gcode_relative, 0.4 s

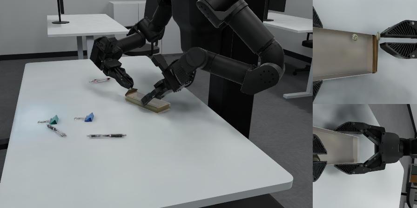R 264 -78 81, -45 78 -44, 87 50 -1, 11. L 192 -9 20, 36 -62 -70, -87 -50 0, 77. Camera 565 1285 540, -28 -89 -37, -95 30 1

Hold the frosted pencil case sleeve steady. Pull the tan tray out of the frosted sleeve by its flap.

T1 G91 G1 X4.2 Y-8.0 Z0.9 A5.2 B2.9 C0.2 S0.0
T2 G91 G1 X0.8 Y-0.4 Z0.9 A0.0 B0.0 C0.0 S66.0
